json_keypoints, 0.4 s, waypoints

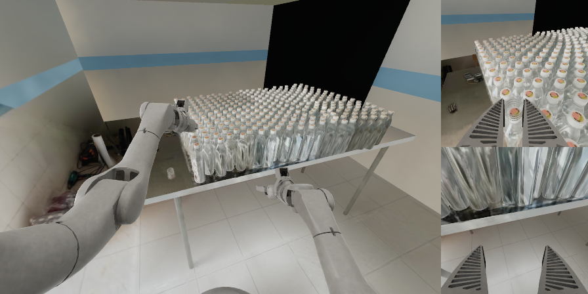R 517 -220 27, 76 1 -66, 2 -100 0, 119. L 730 172 252, 83 -10 -54, -13 -99 0, 37. Base. Camera -106 24 675, 84 0 -55, 0 -100 -1
{"right": {"points": [426.7, -221.3, 105.8, 516.0, -150.4, 26.9, 518.8, -289.2, 27.5]}, "left": {"points": [630.0, 184.6, 317.0, 726.5, 143.7, 251.9, 733.8, 200.6, 252.2]}, "base": [0.0, 0.0, 0.000]}

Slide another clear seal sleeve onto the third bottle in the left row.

{"right": {"points": [426.7, -221.3, 105.8, 516.0, -150.4, 26.8, 518.8, -289.2, 27.5]}, "left": {"points": [630.4, 184.7, 311.4, 726.9, 144.5, 246.2, 734.0, 200.0, 246.5]}}
